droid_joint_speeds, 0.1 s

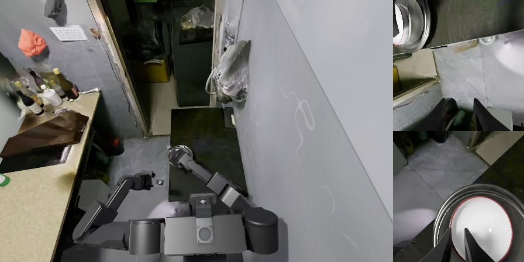R joints -36 -7 52 -71 -17 -5 61, 496 150 92, 49 38 -78, 71 -70 10, 13. L joints 13 -55 -21 115 11 -62 -41, 347 265 129, 43 -27 -86, -86 16 -48, 30. Camera -101 25 1278, 55 -2 -83, -4 -100 -1

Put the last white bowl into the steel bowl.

[-0.11, 0.14, 0.14, -0.60, -0.13, -0.24, 0.49, 0.46, 0.00, 0.00, 0.00, 0.00, 0.00, 0.00, 0.00, 0.70]
